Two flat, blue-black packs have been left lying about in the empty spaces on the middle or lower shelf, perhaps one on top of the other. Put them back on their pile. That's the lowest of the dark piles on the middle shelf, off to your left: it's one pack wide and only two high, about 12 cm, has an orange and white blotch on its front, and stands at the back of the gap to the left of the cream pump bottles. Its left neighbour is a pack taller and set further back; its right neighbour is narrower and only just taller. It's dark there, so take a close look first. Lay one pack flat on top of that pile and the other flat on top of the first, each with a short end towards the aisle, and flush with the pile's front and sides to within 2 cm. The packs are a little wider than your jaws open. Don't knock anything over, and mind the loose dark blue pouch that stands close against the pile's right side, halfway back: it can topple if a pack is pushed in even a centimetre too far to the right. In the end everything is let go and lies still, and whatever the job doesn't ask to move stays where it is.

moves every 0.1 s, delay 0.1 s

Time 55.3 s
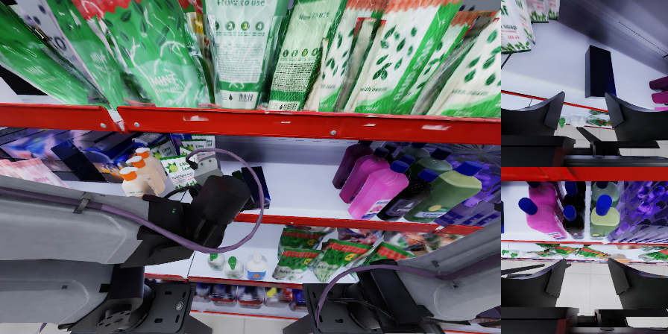C537 R628552290499553584600503499087 L487583326505535593593465508087

L522493521506501507500
L519490519506501505500
L515490518505500505500
L511492515504500505500
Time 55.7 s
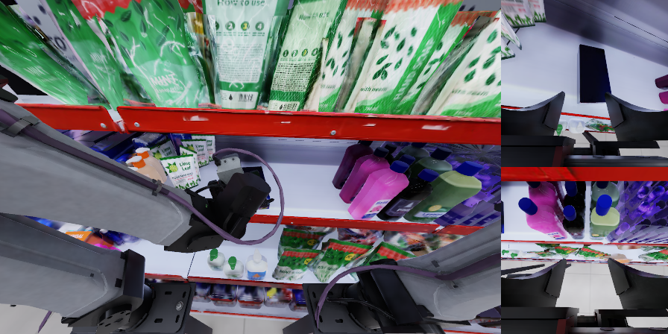C537 R628552290499553584600503499087 L495585331505534594596472504087

L509493512503500505500
L507493510503500504500
L505494509502499504500
L504495508502499504500
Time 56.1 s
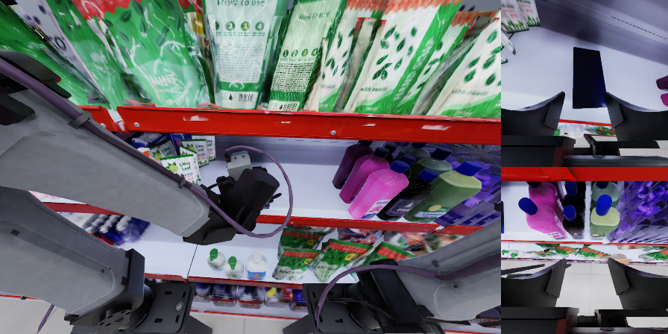C537 R628552290499553584600503499087 L499585334505533594597476503087

L504495508502499504500
L503497507502500505500
L500496506502499504500
L498495504502499503500
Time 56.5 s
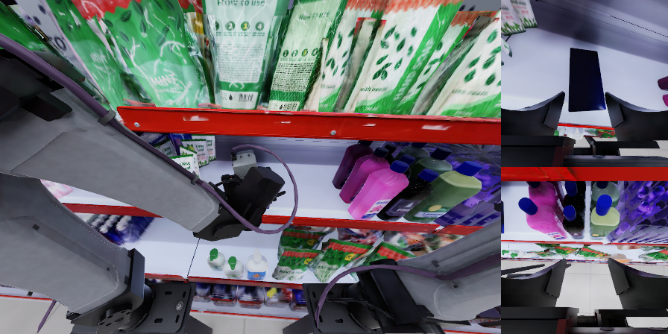C537 R628552290499553584600503499087 L502585336505533594598478503087

L497494503
L497494503
L497494503
L497494503
L497494503
L497494502
L498494502
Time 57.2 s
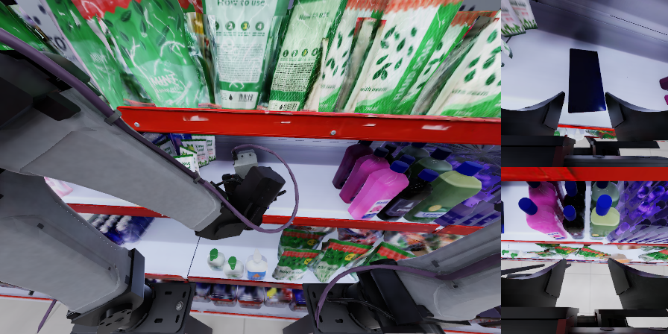C537 R628552290499553584600503499087 L502585336504533594598479503087

L498495501
L498495501
L498495501
L498495501
L498495501
L498496501
L497496501
L498496501
L498496501
L497496501
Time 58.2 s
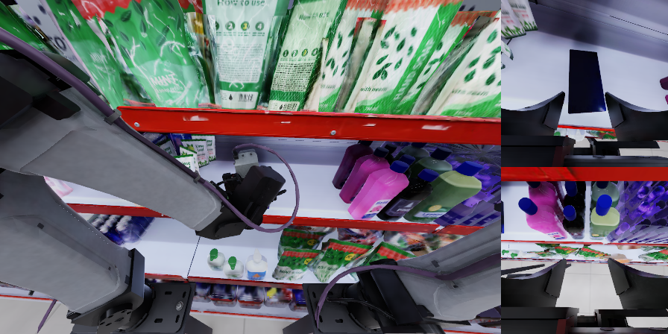C537 R628552290499553584600503499087 L502585336504533594598480502087

L497496501
L497496501
L497496501
L497496501
L497496501
L498496501
L498497500
L499497500
L499497500
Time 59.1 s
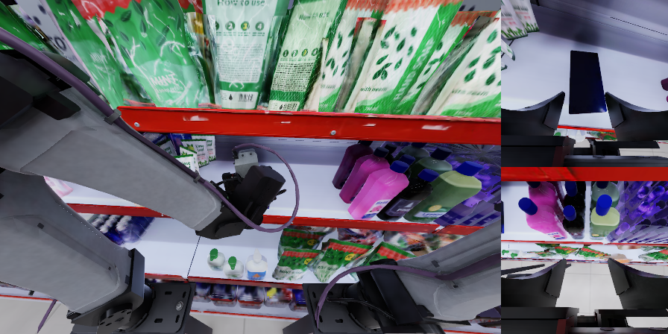C537 R628552290499553584600503499087 L501584337503532595598481503087

L500497500
L497506511496505495500
L494514521492509491500
L499519518492510492500
L510525504494511495500
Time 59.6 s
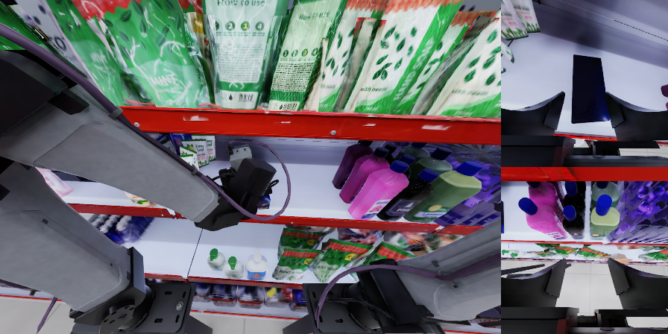C537 R628552290499553584600503499087 L498584343503534594597476505087

L520527492495511499500
L518527489494509502500
L511529486493508505500
L505531484492507507500
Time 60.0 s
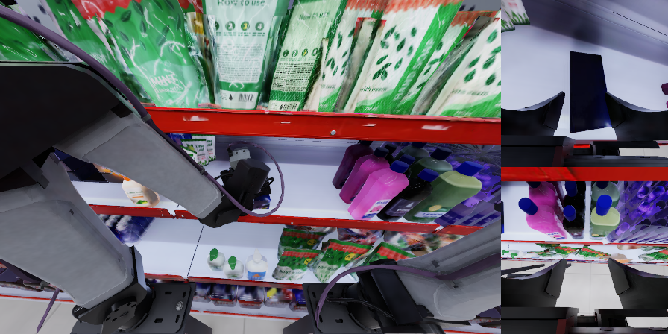C537 R628552290499553584600503499087 L500589344509537592597474501087

L498540480488507513500
L492547475485508517500
L491546475485508517500
L489550471483509522495
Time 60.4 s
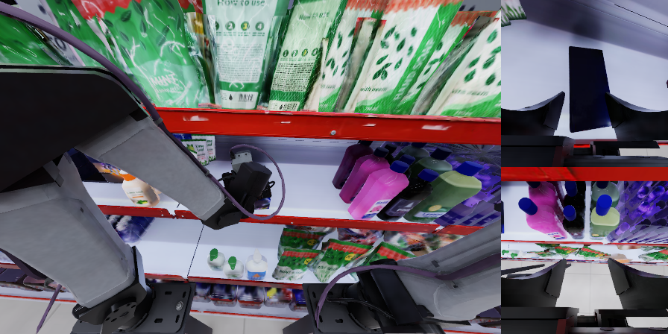C537 R628552290499553584600503499087 L501592344509539592597476501087

L486552468481509526495
L493547469480509531494
L498543470479509536494
L499541471479509539494
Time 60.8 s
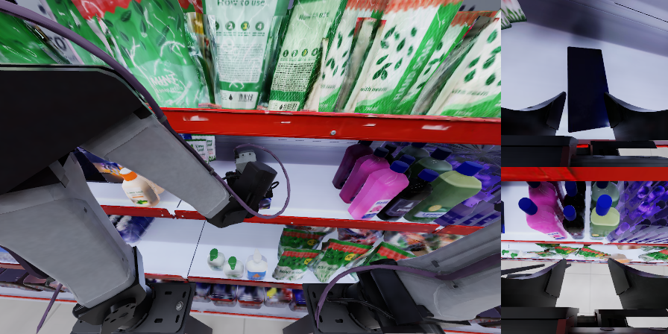C537 R628552290499553584600503499087 L503591344506540591598482501080

L495540472479509539494
L489538473480508541494
L487537475481508543494
L484536475480508547494
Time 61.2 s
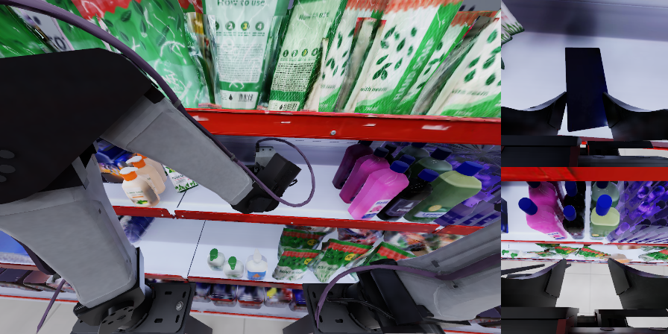C537 R628552290499553584600503499087 L510589344501545589600499500075

L480537474480508549494
L474537473479509551494
L470537472478509552494
L467536471477510554494
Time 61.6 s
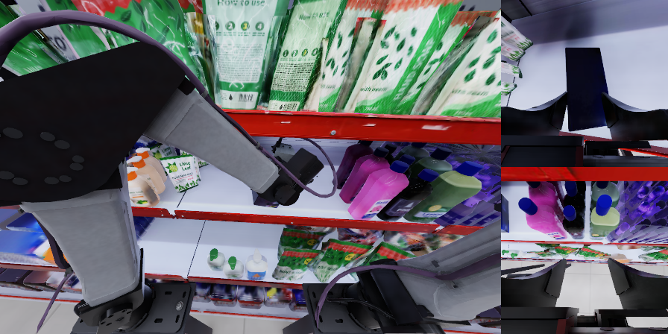C537 R628552290499553584600503499087 L515587345492547588598522498071

L466535471477510555494
L464535471476510556494
L464534471476509557494
L462533472475508558494
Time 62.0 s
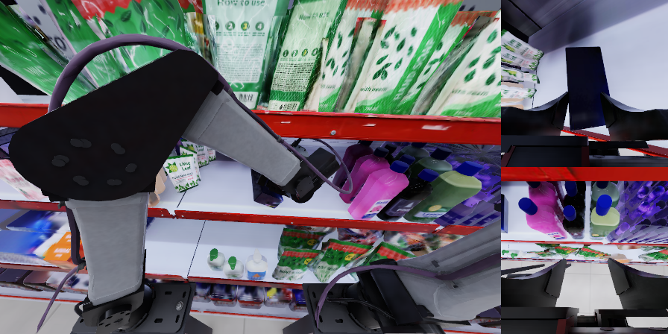C537 R628552290499553584600503499087 L518585345483547587589546493066

L461531472474508558494
L463530473474507558495
L466529473474506557500
L470527475475504555500
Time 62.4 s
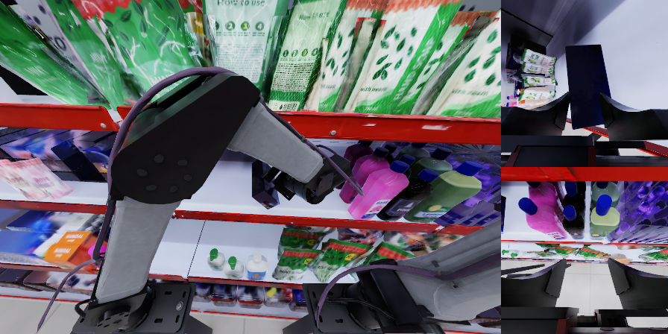C537 R628552290499553584600503499087 L518584344471545584569571486062

L471524477475503553500
L474522478477502548500
L477520480478501543500
L486522484485500526500
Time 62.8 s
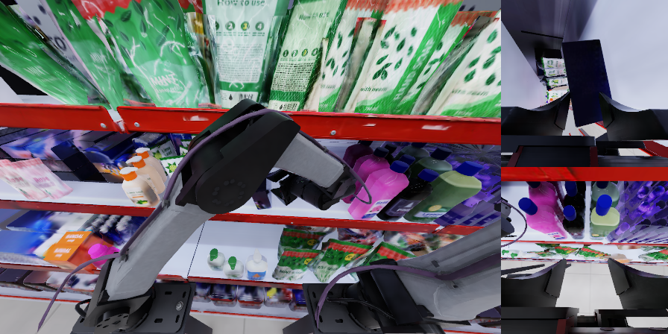C537 R628552290499553584600503499087 L519586343458540581539589476061

L495525488491500511500
L503519492499501500510
L511514496505502494510
L517506500507503489524
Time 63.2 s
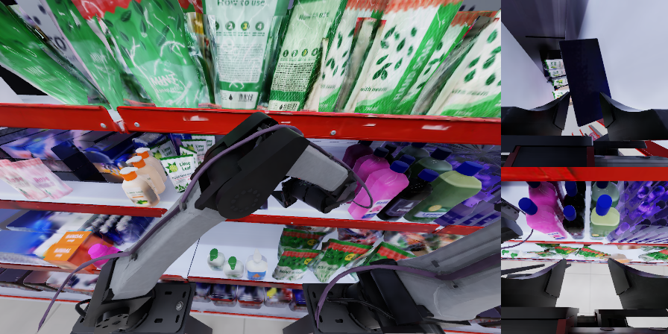C537 R628552290499553584600503499087 L520588343456539581533591474066

L520496501508504486518
L514483497509504483511
L508469492510505480500
L501463487511505477500
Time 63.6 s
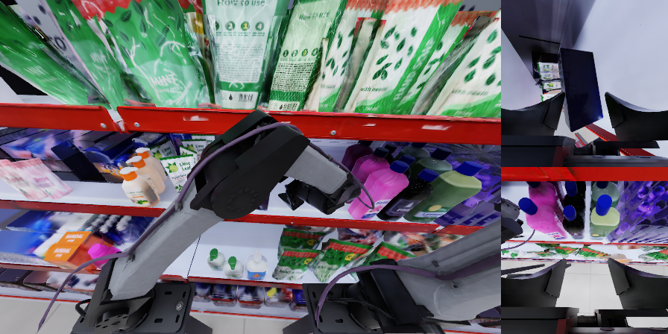C537 R628552290499553584600503499087 L525589345464540584547586480087

L499465484512505475500
L497474482512505476500
L495482481512505476500
L496489484510504480500
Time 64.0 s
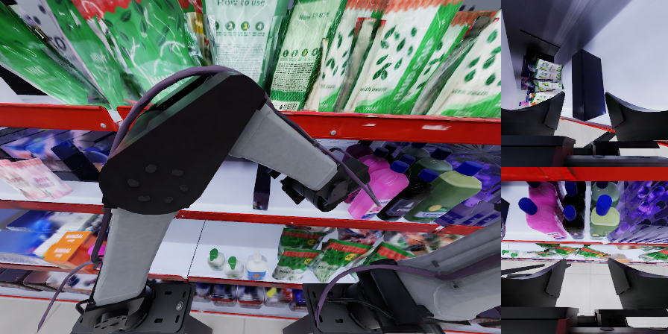C537 R628552290499553584600503499087 L523578340478538590567573486087

L497493487508503484500
L499495490507502487500
L496498489506502489500
L494499488506502490500
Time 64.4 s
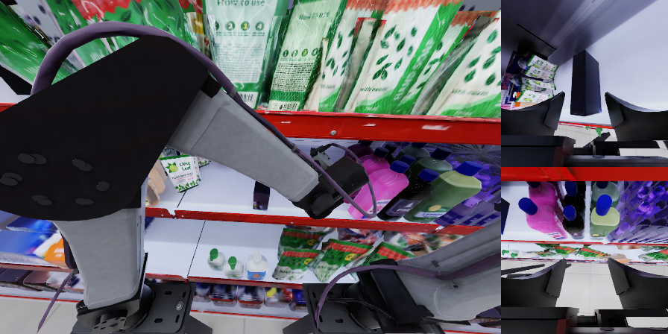C537 R628552290499553584600503499087 L522576337487534593579560488087

L495498490504501493500
L497497492503501496500
L498497494
L496499494
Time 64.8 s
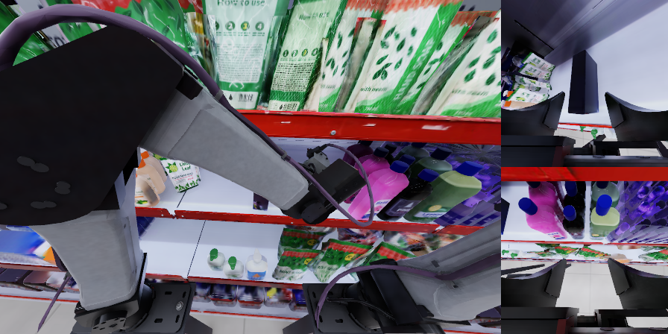C537 R628552290499553584600503499087 L522576336491532594583554490087

L495500493
L494501493
L493501493
L493501493
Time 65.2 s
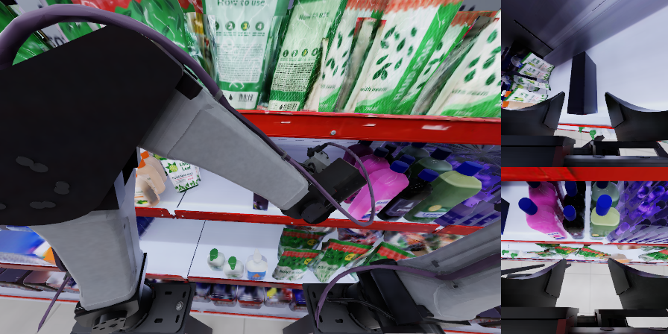C537 R628552290499553584600503499087 L523576336492531595584553490087

L493501493
L493501493
L493501493
L493501493
L493501493
L493501493
L495500494
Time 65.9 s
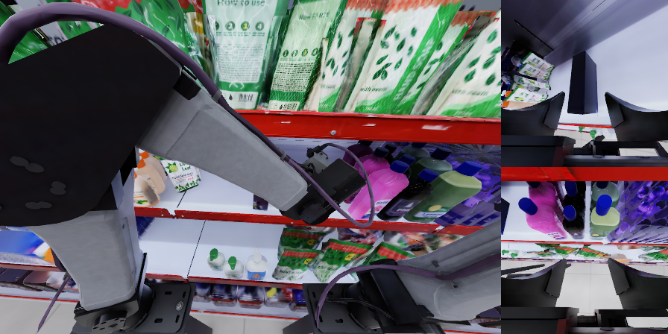C537 R628552290499553584600503499087 L522576336492531595584553490087

L497500496
L497501498
L497502498
L497502498
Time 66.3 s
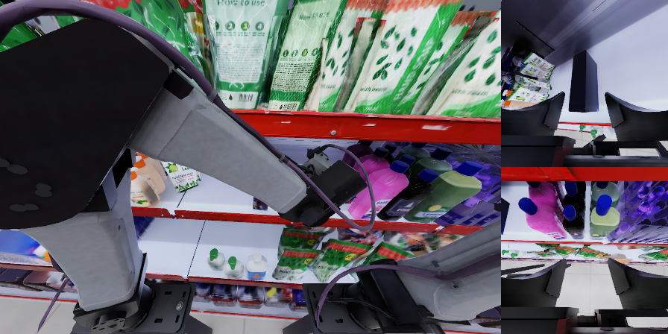C537 R628552290499553584600503499087 L522576335492531595584554490087

L497502499
L497502499
L497502499
L497502499
L497502499
L498501499
L498501499
L498501499
L494503499502501494500
L489505499504502486500
L488505499506503479500
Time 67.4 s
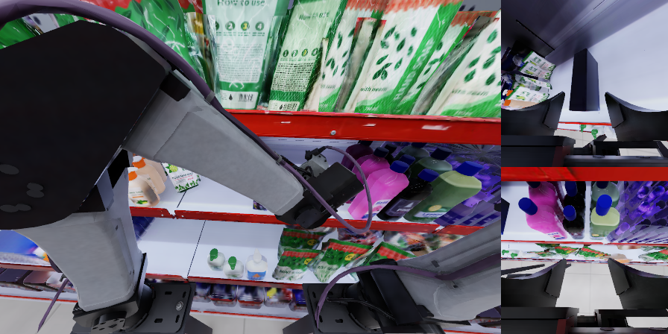C537 R628552290499553584600503499087 L519577334492530595584554490087

L495501503507504473500
L501499504508506469500
L502498506508507467500
L502497507508507466500
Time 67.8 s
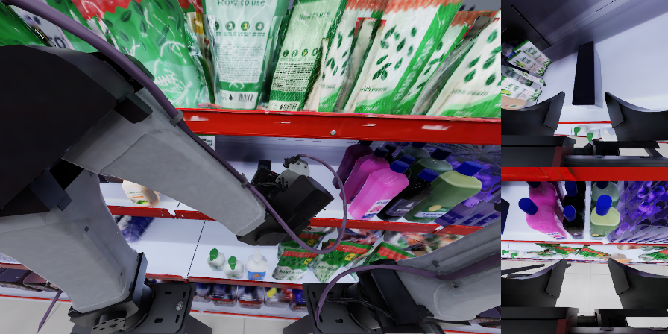C537 R628552290499553584600503499087 L512581332499526597592539490087

L504495507509508466500
L508499507508508468500
L509505507508507471500
L513520508505506479500
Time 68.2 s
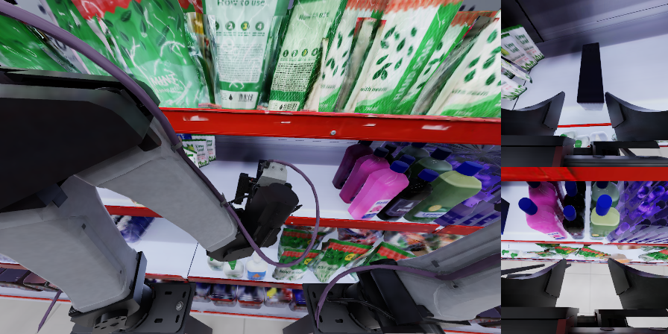C537 R628552290499553584600503499087 L507583333508518598598515489087

L513532507503506486500
L514523506502506490500
L512515505502505491500
L511509504502504491500
